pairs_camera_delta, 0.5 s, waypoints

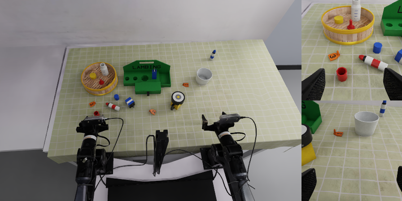R 319 78 935, -10 -62 78, 99 -14 2, 98. L -277 88 909, -9 -59 80, 100 -8 5, 70. Camera 991, 0 -48 -88

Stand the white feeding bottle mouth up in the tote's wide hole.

L: position x=+0 y=-117 z=-24 rotation rx=-8.7 ry=+0.8 rz=+0.8 grip=-1
